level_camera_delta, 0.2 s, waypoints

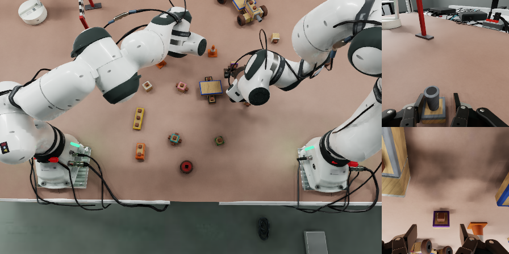R 199 1076 630, -6 71 70, -100 0 -9, 67. L -200 1112 860, -69 43 58, 65 1 76, 45. Camera 1123, 0 95 31, 100 0 0

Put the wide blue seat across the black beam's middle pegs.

R496519519500500500501 L536469474489503495502
